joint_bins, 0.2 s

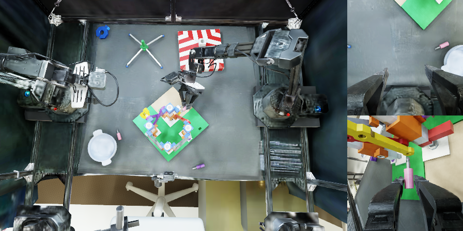R joints -24 26 18 -120 -76 100, -23 -68 80, -84 17 -52, 53 49 -70, 13. L joints -9 -41 42 5 69 -10, -10 257 213, 0 -35 -94, -100 0 0, 56. Camera -218 -22 935, 18 1 -98, 3 -100 0

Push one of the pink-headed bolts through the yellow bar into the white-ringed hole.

127 128 128 128 127 128 0 128 128 128 128 128 128 238
